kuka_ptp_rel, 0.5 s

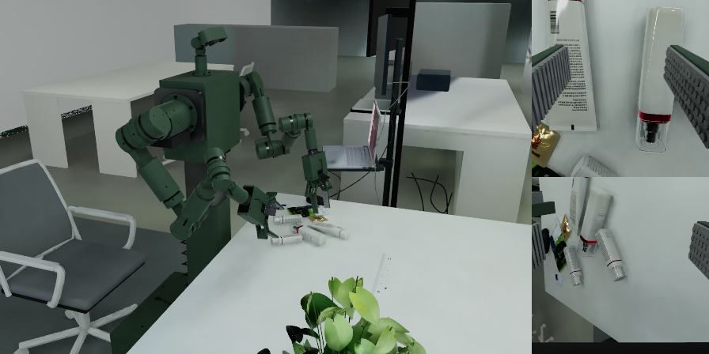R joints 122 -98 99 114 45 -122 -148, 381 -247 192, 24 73 -64, 2 -66 -75, 85. L joints -117 -115 143 -89 -1 114 -34, 447 75 122, 21 -9 -97, -40 -91 0, 61. Camera 852 -1681 903, -32 88 -34, 94 34 0

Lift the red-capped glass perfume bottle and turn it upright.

R: PTP_REL {A1 -1.89, A2 0.16, A3 0.24, A4 -2.05, A5 2.92, A6 4.80, A7 -0.54}
L: PTP_REL {A1 -4.04, A2 -3.35, A3 1.59, A4 10.88, A5 -3.56, A6 -5.96, A7 -1.21}
L: GRIP(62.7)
